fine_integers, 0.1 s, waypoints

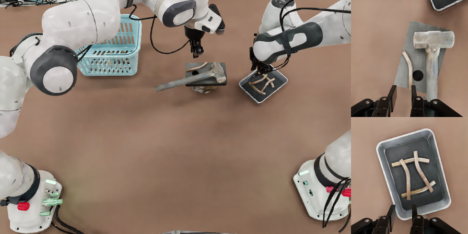R 441 -351 107, -1 -1 -100, -94 -35 2, 29. L 478 -89 196, 3 -6 -100, -98 -22 -1, 28. Camera -245 9 1071, 45 -1 -89, -4 -100 -1
44051,-35103,10678,25663,-17829,-66,2870,47751,-8937,19621,24316,-19428,882,2812

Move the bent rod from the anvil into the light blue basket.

43685,-35760,11043,25753,-18026,19,2827,47601,-10184,19023,24342,-19467,750,2756
